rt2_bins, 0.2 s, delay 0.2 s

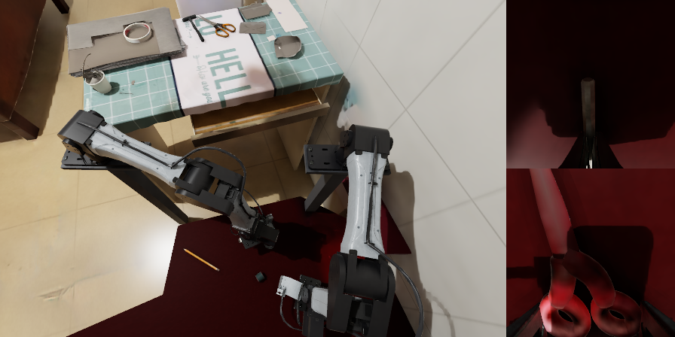R -326 -260 14, 1 -1 -100, 96 -27 1, 60. L -132 -55 13, -1 1 -100, -92 -40 0, 6. Camera -284 -77 957, 43 1 -90, 2 -100 0

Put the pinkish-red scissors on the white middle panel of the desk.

0 127 128 141 128 129 128 122 128 129 141 128 128 129 251
